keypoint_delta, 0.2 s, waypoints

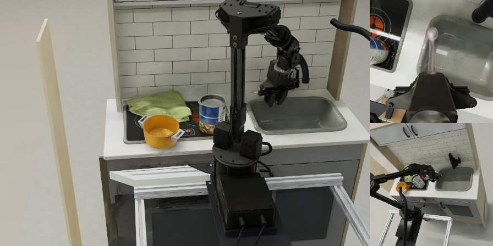R 220 578 1067, -10 97 22, 92 0 40, 19. Camera 719, 0 52 86, 100 0 0

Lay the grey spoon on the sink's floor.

R541530519521503497486503483
